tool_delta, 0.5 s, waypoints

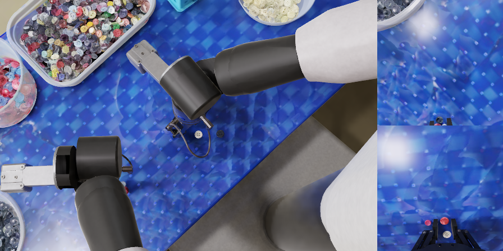R 0 939 220, 0 100 0, 78 0 62, 22. L -140 930 99, 0 100 -1, -4 1 100, 21. Camera 953, 0 97 23, 100 0 0

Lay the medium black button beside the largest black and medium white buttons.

R500503489500500503501 L501499510500500500501
